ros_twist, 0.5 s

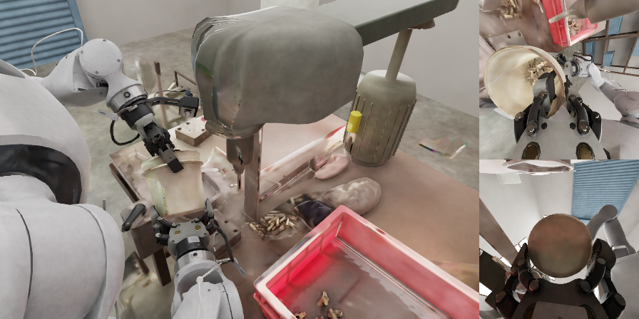R 258 -71 169, 47 88 -5, -88 47 3, 112. L 275 -53 257, 4 -77 -63, -28 -61 74, 10. Camera 13 -484 687, 55 53 -64, 69 -72 0

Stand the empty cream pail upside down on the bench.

right_twist: {linear: {x: 0.000, y: 0.000, z: 0.000}, angular: {x: 0.00, y: 0.00, z: 0.00}}
right_gripper: {position: 0.102}
left_twist: {linear: {x: 0.000, y: 0.000, z: -0.001}, angular: {x: 0.00, y: 0.00, z: 0.00}}
left_gripper: {position: 0.050}
